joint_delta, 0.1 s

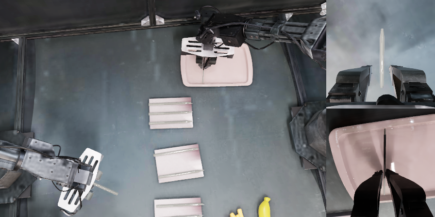R joints -39 21 12 0 55 61, 259 -146 15, 0 0 -100, -19 -98 0, 2. L joints -16 -4 43 2 51 -170, -79 206 49, 0 -1 -100, 88 -48 1, 28. Camera -184 14 937, 32 -2 -95, -10 -100 -1

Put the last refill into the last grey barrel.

R497487500506500490498 L500517508503474498501
